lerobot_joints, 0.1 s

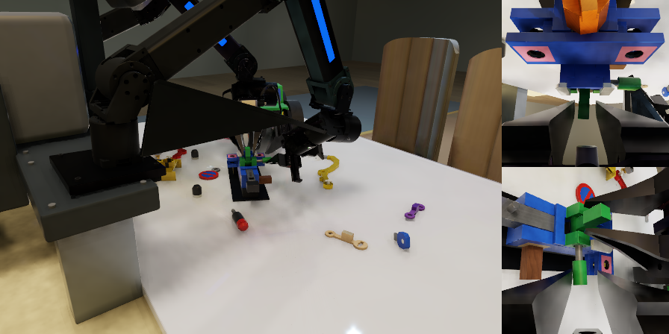R joints 0 148 90 -42 -52 10, 384 -118 80, -12 80 -58, 34 58 74, 24. L joints -28 153 110 -47 52 94, 340 -93 96, -41 -67 -62, 86 -52 0, 23. Camera -146 -737 383, 56 74 -37, 79 -61 0
{"right_j1.pos": -0.4, "right_j2.pos": 148.2, "right_j3.pos": 89.7, "right_j4.pos": -41.8, "right_j5.pos": -52.0, "right_j6.pos": 9.6, "right_grip.pos": 28, "left_j1.pos": -27.9, "left_j2.pos": 153.0, "left_j3.pos": 110.2, "left_j4.pos": -47.2, "left_j5.pos": 51.8, "left_j6.pos": 93.8, "left_grip.pos": 27}

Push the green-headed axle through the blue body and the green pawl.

{"right_j1.pos": -0.5, "right_j2.pos": 148.6, "right_j3.pos": 90.7, "right_j4.pos": -42.4, "right_j5.pos": -50.2, "right_j6.pos": 9.6, "right_grip.pos": 29, "left_j1.pos": -27.9, "left_j2.pos": 153.0, "left_j3.pos": 110.2, "left_j4.pos": -47.5, "left_j5.pos": 52.6, "left_j6.pos": 93.8, "left_grip.pos": 27}
